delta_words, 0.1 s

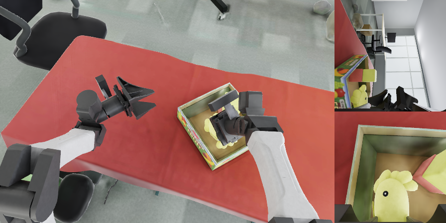R 200 689 309, -26 85 47, 85 -4 53, 40. L -49 571 382, 85 -2 53, -2 -100 0, 74. Camera 770, 0 86 51, 100 0 0

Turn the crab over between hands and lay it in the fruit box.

R down 7 away 4 tipaway 0 close 40 L down 3 tipaway 0 close 1
